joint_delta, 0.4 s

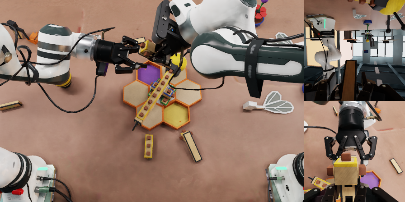R joints 37 -5 18 -126 31 151 -49, 340 22 344, 10 57 -82, 99 -16 1, 32. L joints -15 4 -16 -139 -102 108 -35, 346 49 307, -16 -98 -9, 99 -17 1, 51. Camera -89 19 1042, 36 1 -93, 0 -100 -2

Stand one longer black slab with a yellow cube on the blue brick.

R500502500503498498501468 L503503497503499502501501
